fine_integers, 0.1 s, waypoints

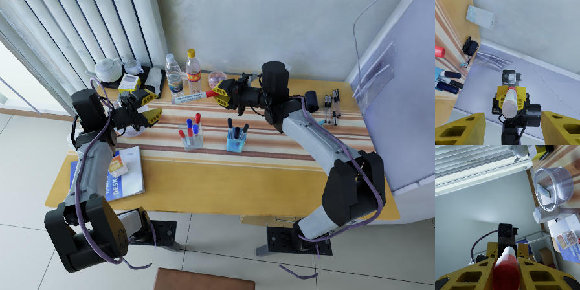R 376 37 287, 30 93 -22, -29 -13 -95, 16. L 331 217 277, 62 -78 -12, 35 13 93, 43. Camera -91 18 826, 47 1 -88, 5 -100 1
37638,3694,28706,-17274,4828,-532,1562,33058,21685,27741,14772,8422,2262,4345

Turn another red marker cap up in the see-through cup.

35651,4740,29020,-19647,3113,-2330,997,32490,27080,28514,14369,9029,3295,4446
